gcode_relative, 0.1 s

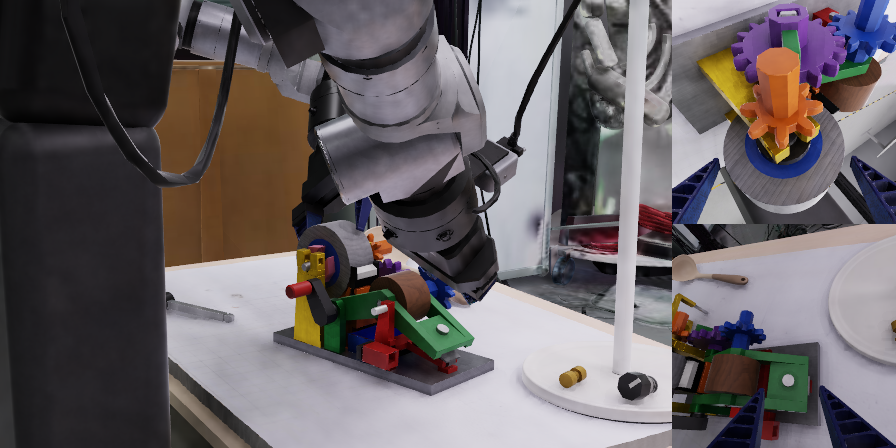R 301 -122 120, 61 55 -57, 37 -83 -41, 45. L 281 90 121, -33 -61 -72, 22 -79 57, 102. Camera -261 -909 385, 47 86 -21, 88 -48 0

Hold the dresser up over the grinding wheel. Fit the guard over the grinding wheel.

T1 G91 G1 X2.4 Y-4.6 Z-1.8 A-0.6 B-0.1 C-0.5 S43.9
T2 G91 G1 X0.5 Y2.6 Z2.7 A0.0 B0.0 C0.0 S103.4
